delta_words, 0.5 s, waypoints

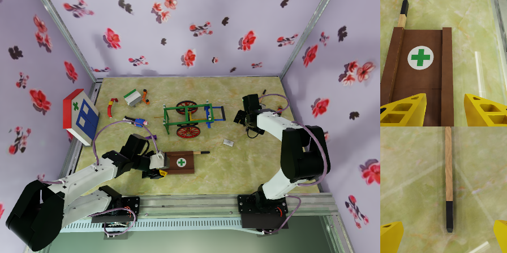R 295 789 479, 23 87 43, 88 0 -48, 93. L -113 783 248, 71 70 4, 5 0 -100, 38. Camera 847, 0 86 50, 100 0 0

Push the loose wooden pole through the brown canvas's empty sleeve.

R right 3 up 1 tipright 1 close 3 L right 1 down 2 near 1 tipaway 0 open 1
